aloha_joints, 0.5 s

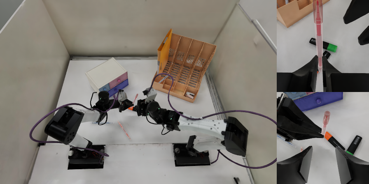R joints 62 70 40 4 27 27, 225 -7 182, 77 50 -39, 45 -87 -22, 45. L joints -26 88 25 47 47 10, 266 41 122, 27 -95 -18, -96 -27 2, 10. Camera -171 22 969, 52 -2 -85, -2 -100 1
[-0.462, 1.538, 0.444, 0.823, 0.817, 0.178, 0.11, 1.081, 1.224, 0.706, 0.062, 0.469, 0.467, 0.48]

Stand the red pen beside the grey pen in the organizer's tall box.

[-0.465, 1.529, 0.450, 0.836, 0.833, 0.172, 0.00, 1.085, 1.220, 0.719, 0.091, 0.508, 0.487, 0.49]
